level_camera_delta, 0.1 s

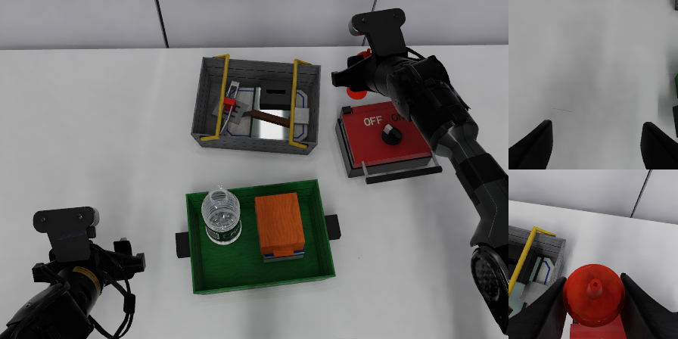R 181 736 534, -13 72 68, 98 0 19, 35. L -224 775 237, -6 79 61, 100 -1 10, 59. Camera 924, 0 90 43, 100 0 0

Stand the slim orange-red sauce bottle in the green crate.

R484493470502498500489 L500500500500500500501
